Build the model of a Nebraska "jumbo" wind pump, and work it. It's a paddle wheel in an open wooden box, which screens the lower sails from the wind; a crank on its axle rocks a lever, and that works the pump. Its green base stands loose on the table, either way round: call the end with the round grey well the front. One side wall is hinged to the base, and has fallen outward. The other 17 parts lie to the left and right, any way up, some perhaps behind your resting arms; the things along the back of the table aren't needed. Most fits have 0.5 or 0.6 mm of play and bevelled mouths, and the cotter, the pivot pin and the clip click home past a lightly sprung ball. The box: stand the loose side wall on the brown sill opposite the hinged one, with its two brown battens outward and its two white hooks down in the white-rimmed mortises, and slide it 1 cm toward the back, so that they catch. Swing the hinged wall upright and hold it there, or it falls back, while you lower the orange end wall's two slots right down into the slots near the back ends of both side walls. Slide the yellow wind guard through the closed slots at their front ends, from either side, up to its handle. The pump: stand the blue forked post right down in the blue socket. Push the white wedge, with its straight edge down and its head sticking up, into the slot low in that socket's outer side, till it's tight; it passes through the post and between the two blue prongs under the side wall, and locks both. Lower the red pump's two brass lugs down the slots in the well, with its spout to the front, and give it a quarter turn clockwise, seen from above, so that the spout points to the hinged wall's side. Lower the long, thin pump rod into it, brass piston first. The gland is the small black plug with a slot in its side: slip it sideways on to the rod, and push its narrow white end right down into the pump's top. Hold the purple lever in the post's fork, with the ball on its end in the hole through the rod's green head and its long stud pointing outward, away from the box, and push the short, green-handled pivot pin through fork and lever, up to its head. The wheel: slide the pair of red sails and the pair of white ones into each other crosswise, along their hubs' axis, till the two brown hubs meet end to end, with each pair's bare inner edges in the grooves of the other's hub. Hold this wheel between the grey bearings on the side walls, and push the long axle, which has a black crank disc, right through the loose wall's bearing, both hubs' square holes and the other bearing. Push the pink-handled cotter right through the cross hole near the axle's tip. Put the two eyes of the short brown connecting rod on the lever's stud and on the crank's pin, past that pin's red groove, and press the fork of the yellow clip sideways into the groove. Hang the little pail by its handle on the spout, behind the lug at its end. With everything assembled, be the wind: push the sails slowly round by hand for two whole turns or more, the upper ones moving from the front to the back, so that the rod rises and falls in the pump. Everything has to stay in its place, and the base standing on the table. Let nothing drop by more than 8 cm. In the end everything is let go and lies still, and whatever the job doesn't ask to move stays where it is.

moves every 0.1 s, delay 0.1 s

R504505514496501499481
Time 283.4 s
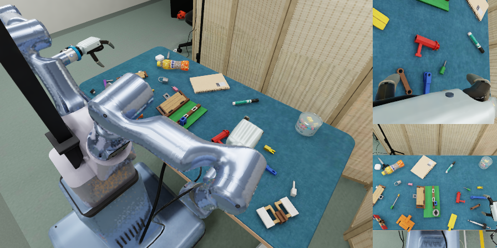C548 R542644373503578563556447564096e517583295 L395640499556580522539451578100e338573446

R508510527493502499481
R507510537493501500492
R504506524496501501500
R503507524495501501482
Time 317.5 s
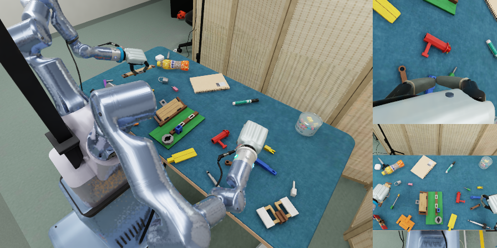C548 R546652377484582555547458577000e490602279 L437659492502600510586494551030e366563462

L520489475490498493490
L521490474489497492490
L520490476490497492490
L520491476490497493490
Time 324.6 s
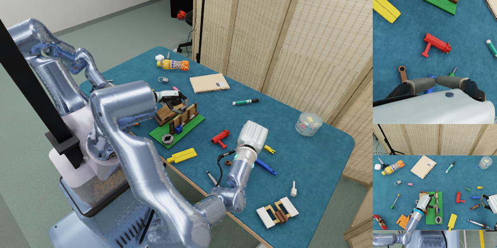C548 R546652377484582555547458577000e490602279 L491668428565549442567499574030e387613447

L497505501
L497505501
L498505500
L498505500
L498505501
L498505501
L498505501
L498505501
L498505501
L497503501499503501490
L497502501499505501490
L498502500500502501490
L499503498501497501490
L499503498500494501490
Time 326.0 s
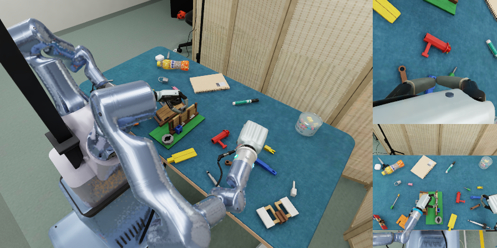C548 R546652377484582555547458577000e490602279 L491668428565550442567499574030e387613447

L499503499499492500490
L498501500499498500490
L497500502499503500490e500491508
L499500502500504500490
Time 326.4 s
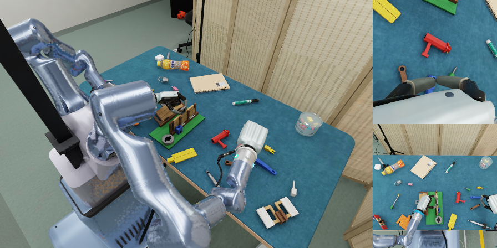C548 R546652377484582555547458577000e490602279 L490668428566549443566500576030e388615446

L503500500
L502500499
L500500497
L499499500
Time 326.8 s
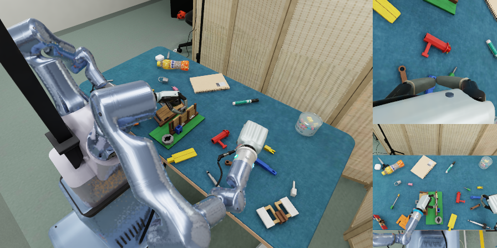C548 R546652377484582555547458577000e490602279 L491668428565550442567500575030e388613447

L500499502
L498499502500499500490
L497499500500497500490
L498499498
L500500496e507501498
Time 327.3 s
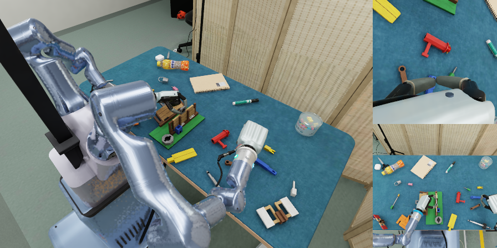C548 R546652377484582555547458577000e490602279 L490668428566550444565499576030e388613447

L503500497499502500490e508495504
L505500499500506500490
L503500502500505500490
L500499504
